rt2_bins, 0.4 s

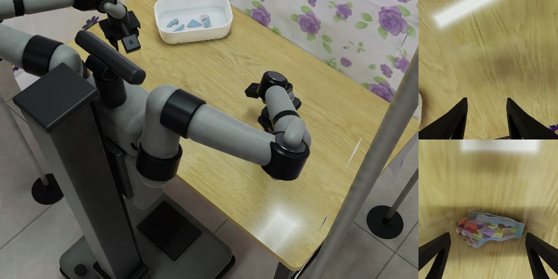R 412 -209 25, -1 -1 -100, 100 7 -1, 76. L 264 257 139, 0 0 -100, -93 37 0, 40. Base. Camera -360 -637 1260, 41 37 -84, 67 -74 0

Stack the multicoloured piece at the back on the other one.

0 129 127 174 128 127 127 37 128 128 128 128 128 128 140 128 128 128
